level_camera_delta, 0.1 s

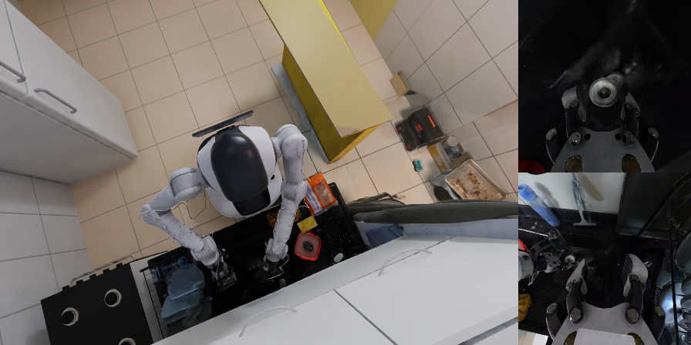R -143 1316 -282, 44 53 -72, -85 0 -52, 62. L 43 1538 -246, -19 84 -51, -94 -1 33, 55. Camera 1631, 0 98 20, 100 0 0

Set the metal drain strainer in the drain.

R500500500500500500501 L477527505502505498490
